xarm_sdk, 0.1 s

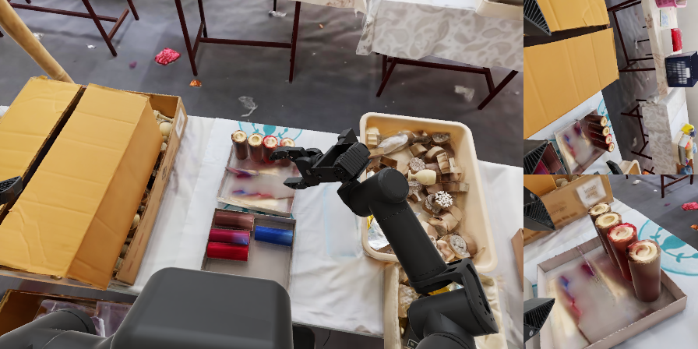R 497 -23 153, 19 64 -74, -46 -61 -65, 78. L 266 435 446, 75 -32 -58, -39 -92 1, 108. Camera 99 -52 923, 44 9 -89, 20 -98 0
right.set_servo_cartesian([497.1, -23.4, 153.5, -138.9, 10.4, -28.1])
right.set_gripper_position(612)
left.set_servo_cartesian([265.7, 434.7, 445.6, 179.2, -54.3, -22.0])
left.set_gripper_position(850)

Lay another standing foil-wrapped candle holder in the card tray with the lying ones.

right.set_servo_cartesian([522.8, -37.4, 155.9, -138.3, 6.1, -24.9])
